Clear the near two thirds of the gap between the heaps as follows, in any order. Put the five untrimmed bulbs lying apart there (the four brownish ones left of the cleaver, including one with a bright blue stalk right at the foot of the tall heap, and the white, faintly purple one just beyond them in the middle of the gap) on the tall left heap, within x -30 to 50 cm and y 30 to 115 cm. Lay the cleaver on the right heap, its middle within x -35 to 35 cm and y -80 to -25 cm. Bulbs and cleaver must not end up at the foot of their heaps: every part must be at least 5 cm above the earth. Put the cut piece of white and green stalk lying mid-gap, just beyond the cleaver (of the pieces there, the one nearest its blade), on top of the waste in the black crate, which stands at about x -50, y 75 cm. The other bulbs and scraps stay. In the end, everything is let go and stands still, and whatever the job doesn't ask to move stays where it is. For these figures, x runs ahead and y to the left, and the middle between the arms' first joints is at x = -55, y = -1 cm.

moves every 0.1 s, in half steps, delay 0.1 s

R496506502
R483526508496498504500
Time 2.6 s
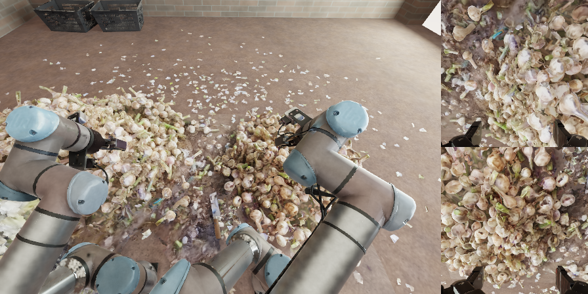C552 R567638362500587550400502497088 L404642359500587549400501499087

R464554516491498507500
R437590526485494513500
R406628531478494516500
R375664528472492517500
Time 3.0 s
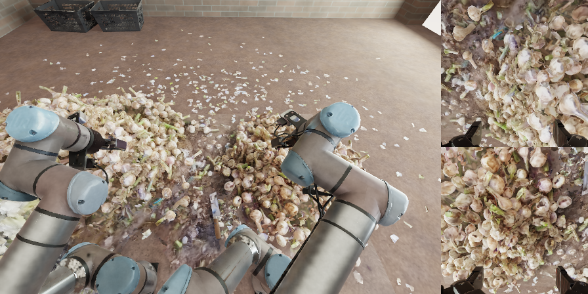C552 R563644364498588547400499496088 L404642359500587549400501499087

R343696518466490517500
R370660509473492511500
R350676491469492509500
R332692469465492505500
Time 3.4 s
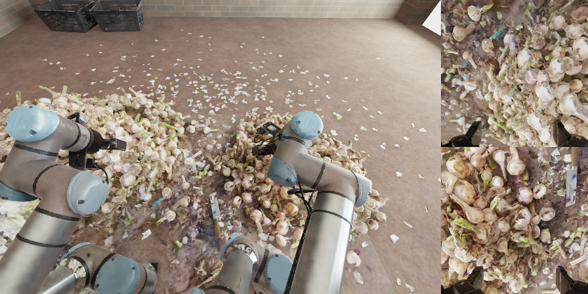C552 R547664367490593536401492493088 L404642359500587549400501499087

R363654468472492503500
R345676444468492501500
R335688417468490495500
R369652426474492495500
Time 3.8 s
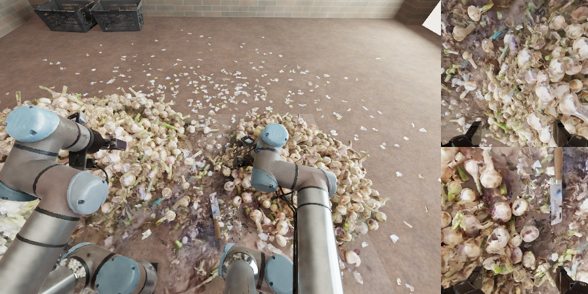C552 R529684363487596523401489491088 L404642359500587549400501499087

R363664400473492491500
R368668378473492487500
R370674356474492483500
R402636380481492486500
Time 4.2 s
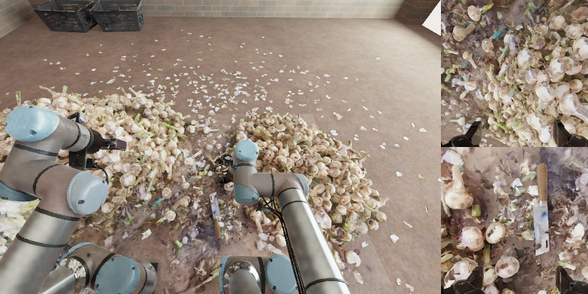C552 R512705352489599511401491489088 L404642359500587549400501499087

R416626375483492484500
R436610381485492484500
R447598388489494485500
R463576410491496487500
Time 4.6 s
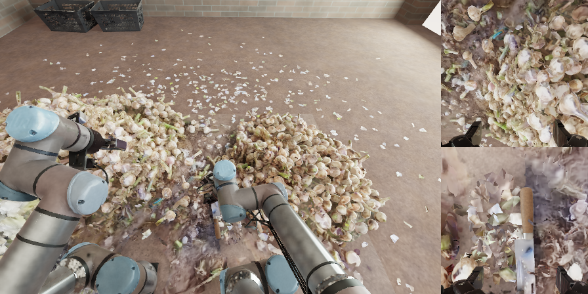C552 R501721337496600503401496486088 L404642359500587549400501499087

R476552437495496491500
R488530463496498496500
R494516479
R497508490
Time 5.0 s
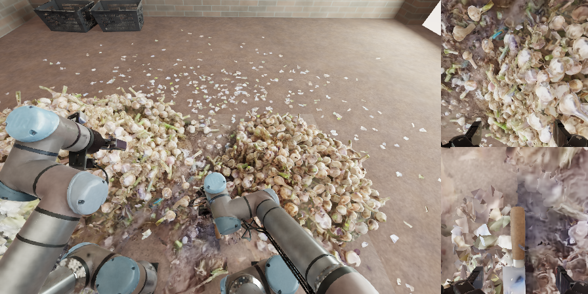C552 R497728328500600500401500484088 L404642359500587549400501499087

R498504496
hold
hold
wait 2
R500512500500500500462
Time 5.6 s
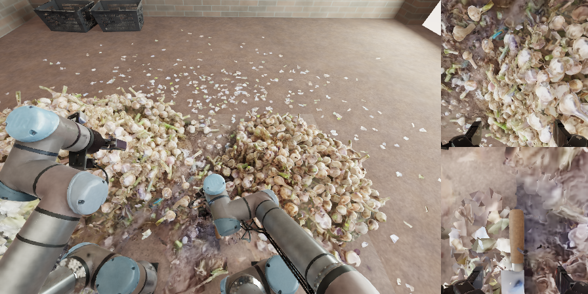C552 R497729327500600500401500484088 L404642359500587549400501499087

R500524500500500500462
R502534500500500500462
R502542500
R502544500500500500471
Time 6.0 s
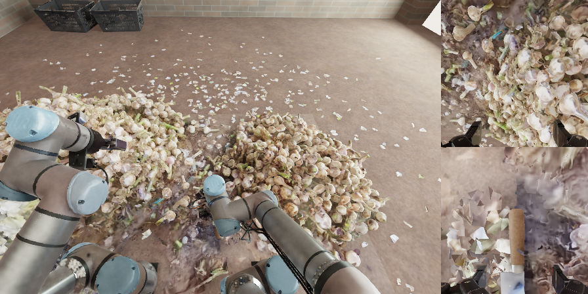C552 R497731327500600500401500484071 L404642359500587549400501499087

R502540500500500500487
R502536500
R502534500
R502530502
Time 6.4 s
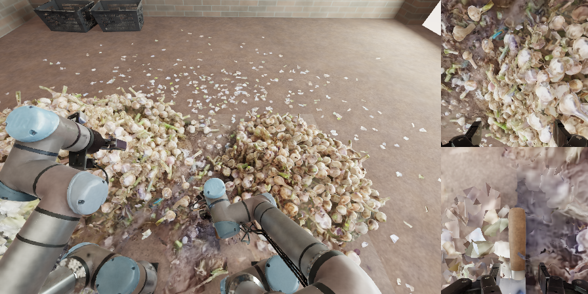C552 R497736327500600500401500484050 L404642359500587549400501499087

R502528502
R502520502500500500460
R502514502500500500460
R502508502500500500460
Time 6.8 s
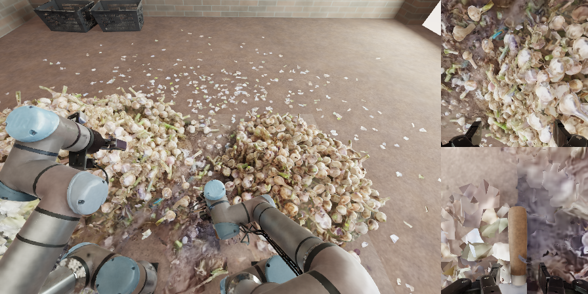C552 R497739327500600500401500484050 L404642359500587549400501499087

R500504500
R500502500502500500460
R500500500502500500475
R500500500502500500479
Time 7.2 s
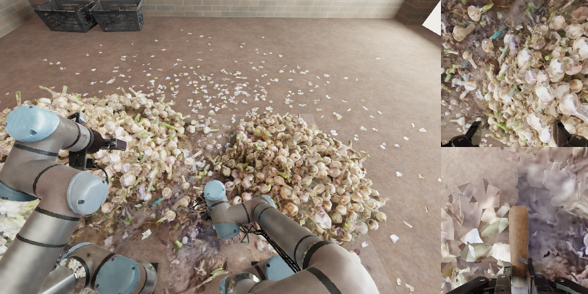C552 R497740327500600500401500484021 L404642359500587549400501499087

R500500500500500500479
R500500500500500500479
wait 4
R500488500
R500476500
R500464500
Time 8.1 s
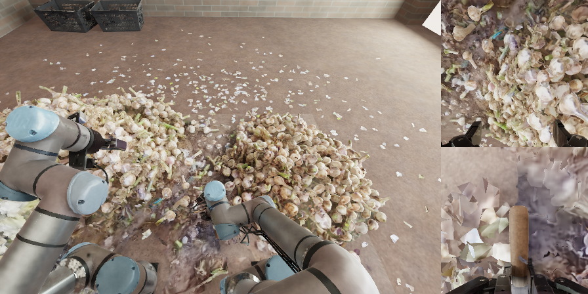C552 R497740327500600500401500484021 L404642359500587549400501499087

R500454502
R500450502
R500456502
R500468502
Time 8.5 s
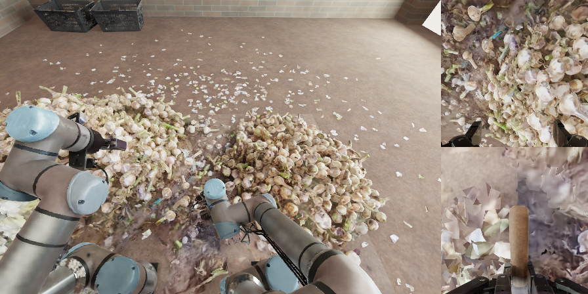C552 R497736327500600500401500484021 L404642359500587549400501499087

R500478502
R500488502
R500492502
R500496502
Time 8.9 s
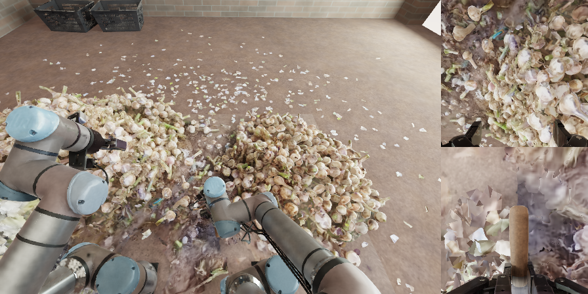C552 R497733327500600500401500484021 L404642359500587549400501499087

R500496502
hold
hold
hold
hold
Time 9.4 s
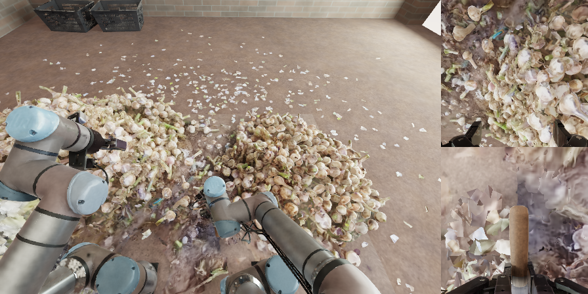C552 R497732327500600500401500484021 L404642359500587549400501499087

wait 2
R505490513500504500490
R519460546500510500490
R543416593500518500490
R577364634500528500490
R613318660500534500490
R598346628500528500490
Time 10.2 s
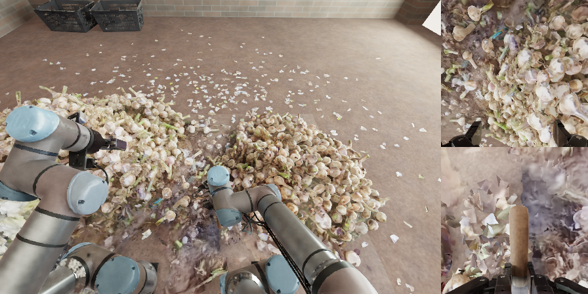C552 R501724337500600500400500491021 L404642359500587549400501499087

R619326620500532500490
R631320600500532500490
R634320584500532500490
R615348560500526500490
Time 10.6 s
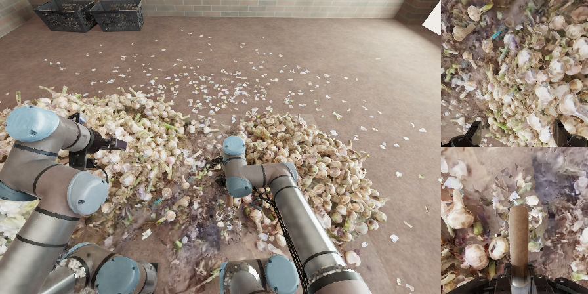C552 R515703353500600500400500504021 L404642359500587549400501499087

R581392536500518500490
R550436519500510500490
R525466509
R514484503
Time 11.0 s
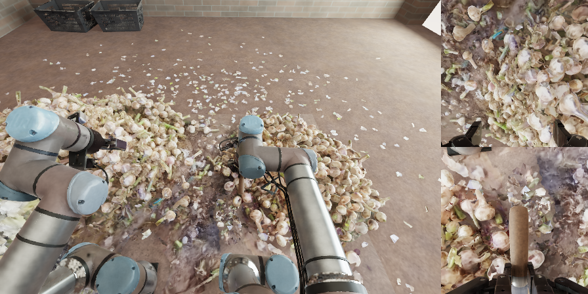C552 R526688359500600500401500513021 L404642359500587549400501499087

R506492501
R502496500
hold
hold
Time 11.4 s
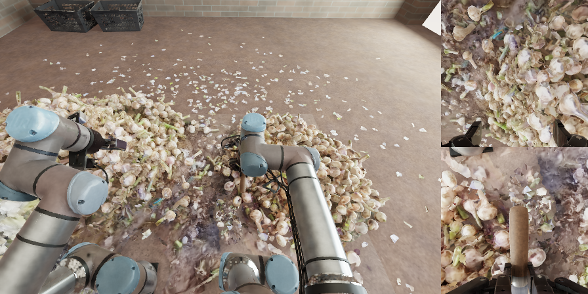C552 R528686359500600500401500514021 L404642359500587549400501499087

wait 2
R511500511500502500490
R542492538500508500490
R596482580500516500490
R663472621500526500490
R736464650500536500490
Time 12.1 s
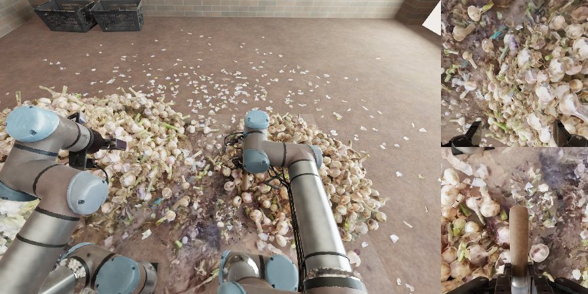C552 R532685363500600500401500516021 L404642359500587549400501499087

R705472623500530500490
R759474623498536500490
R699484584498526500490
R757484582498532500490
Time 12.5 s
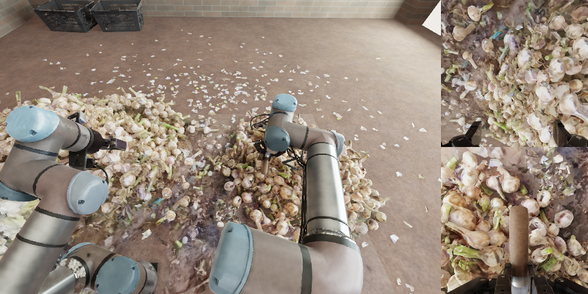C552 R558681379500600500405500530021 L404642359500587549400501499087

R699490556500524500490
R758492550500530500490
R700496532500522500490
R749500521500526500490
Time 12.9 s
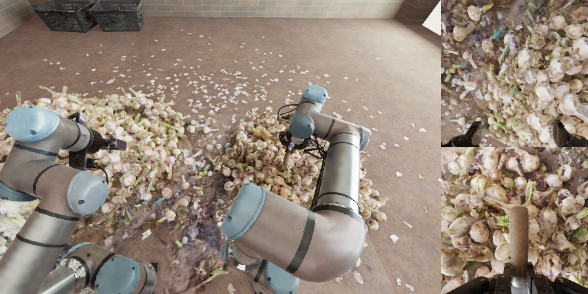C552 R585679388500600500409500541021 L404642359500587549400501499087

R771504505500528500490
R721504498500524500490
R714508487500522500490
R667508483500518500490
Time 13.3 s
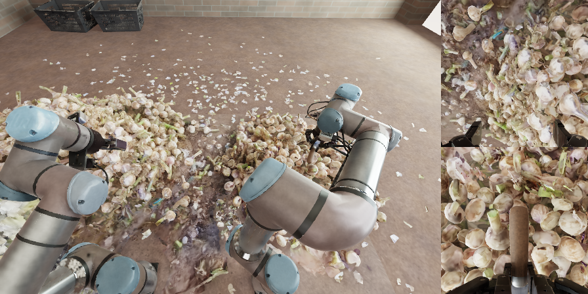C552 R614679390500600500414500550021 L404642359500587549400501499087

R618506486500512500490
R573506489500508500490
R541504494
R521504496
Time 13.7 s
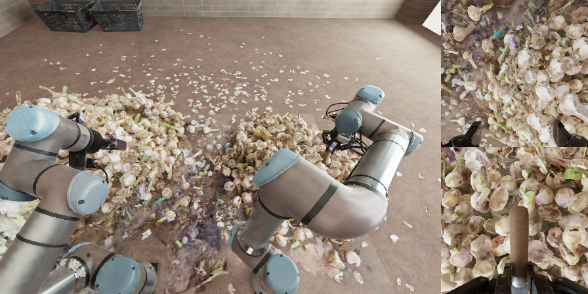C552 R630680388500600500417500555021 L404642359500587549400501499087

R510502499
R506502499
hold
hold
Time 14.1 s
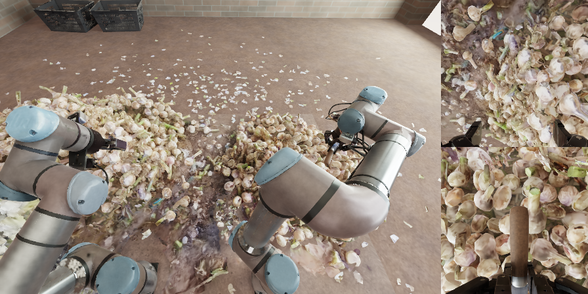C552 R632680388500600500417500556021 L404642359500587549400501499087

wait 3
R500528504
R505586509
R505646509
R503660506
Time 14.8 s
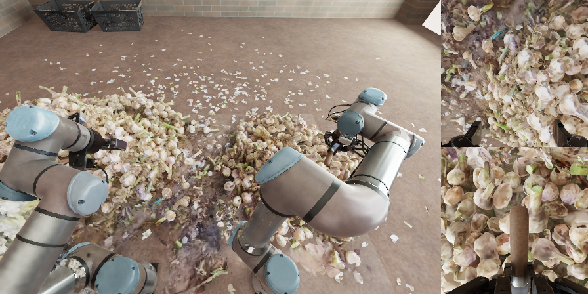C552 R633684388500600500417500556021 L404642359500587549400501499087

R500628504
R498586502
R496548500
R496524500
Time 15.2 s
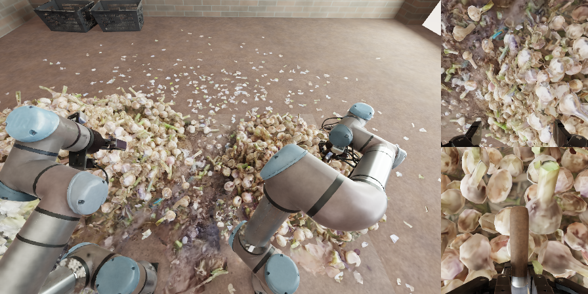C552 R634700389500600500417500556021 L404642359500587549400501499087

R496512500
R496506500
R498504500
hold
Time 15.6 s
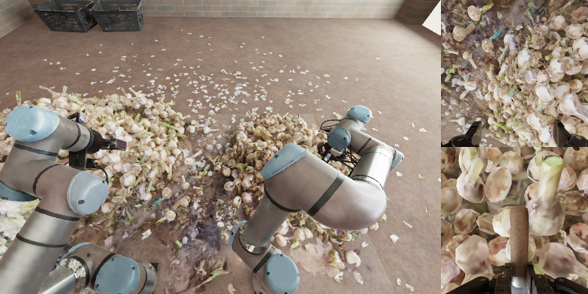C552 R633702389500600500417500556021 L404642359500587549400501499087

hold
R500498500500500500524
R500498500500500500524
R500498500500500500524
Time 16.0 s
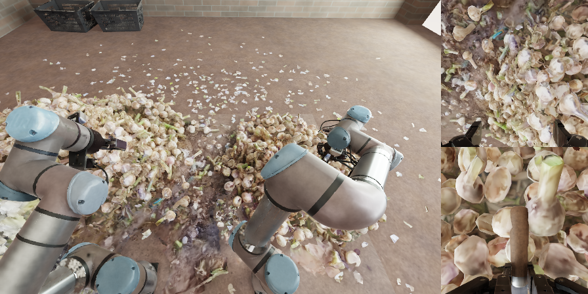C552 R633702389500600500417500556021 L404642359500587549400501499087

R500498500500500500524
R500498500500500500523
R500498500500500500506
hold
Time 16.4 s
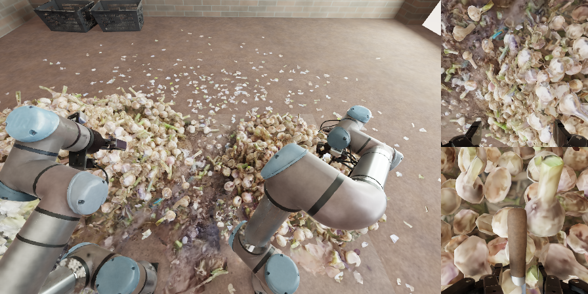C552 R633702389500600500417500556045 L404642359500587549400501499087

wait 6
R500488500
R500476500
R500464500498500502500
R500464500
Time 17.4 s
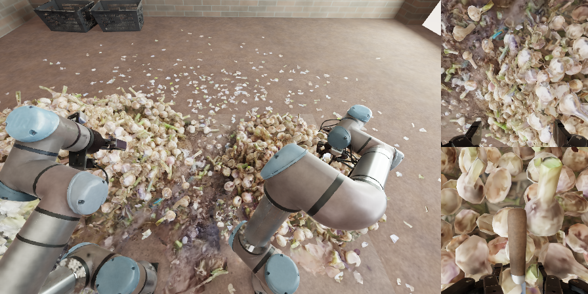C552 R633701389500600500417500556045 L404642359500587549400501499087

R500460500
R500458500
R500456500
R500452500
